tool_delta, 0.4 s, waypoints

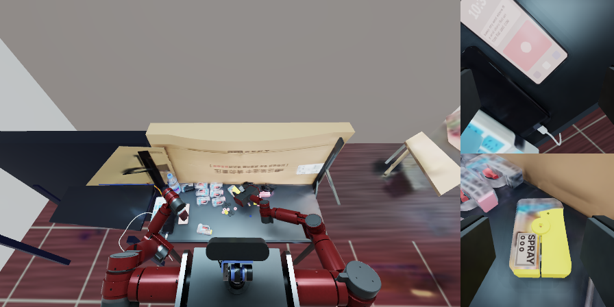R 34 1169 667, -51 59 63, 78 0 63, 53. L -325 1133 496, 1 100 5, 72 3 -70, 78. Camera 1241, -1 76 65, 100 2 0

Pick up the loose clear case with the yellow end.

R500500500500500500499 L537589538497498586500
